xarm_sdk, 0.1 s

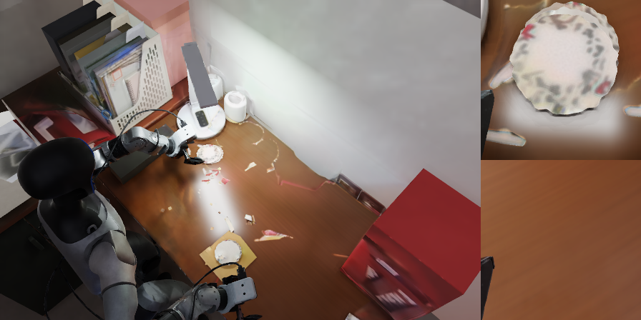R 187 -378 107, 65 -40 -64, -54 -84 -2, 81. L 401 96 54, 69 -26 -68, -34 -94 1, 81. Camera -19 -541 1154, 38 39 -84, 71 -70 0
right.set_servo_cartesian([186.9, -377.7, 106.8, -178.4, -50.2, -33.7])
right.set_gripper_position(842)
left.set_servo_cartesian([401.0, 95.9, 54.5, 179.3, -47.0, -19.5])
left.set_gripper_position(841)

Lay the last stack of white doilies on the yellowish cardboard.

right.set_servo_cartesian([187.4, -377.4, 106.7, -178.9, -50.0, -33.4])
right.set_gripper_position(847)
left.set_servo_cartesian([411.5, 92.2, 62.3, 180.0, -47.3, -21.1])
left.set_gripper_position(850)
